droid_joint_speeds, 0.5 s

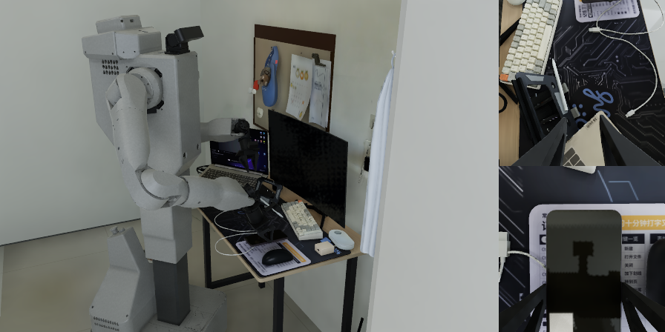R joints -47 -45 89 104 -78 -42 -28, 472 -51 51, 30 28 -91, 70 -71 1, 76. L joints -38 18 22 -135 -23 37 74, 295 281 193, 40 -47 -79, -76 -65 0, 35. Camera 968 -1589 936, -32 88 -34, 94 34 0

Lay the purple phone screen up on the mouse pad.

[-0.04, 0.02, 0.12, -0.10, 0.05, 0.12, 0.08, 0.30, 0.00, -0.01, 0.01, 0.00, -0.01, -0.01, 0.03, 0.60]
